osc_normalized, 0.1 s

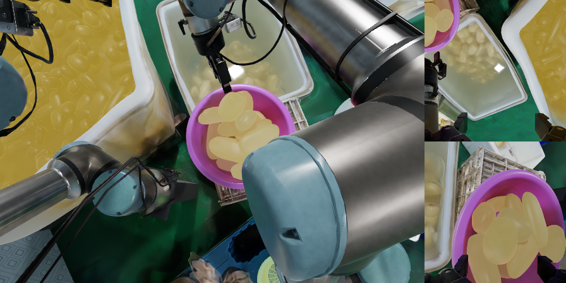R 367 117 807, -42 -31 -86, -70 -49 52, 88. L 368 365 1086, 48 -1 -88, -1 100 -1, 87. Camera 81 12 1414, 17 16 -97, 22 -97 -12

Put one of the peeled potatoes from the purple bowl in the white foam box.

[-0.039, -0.020, -0.068, 0.001, -0.007, 0.010, -1.00, 0.000, 0.000, 0.000, 0.000, 0.000, 0.000, -1.00]
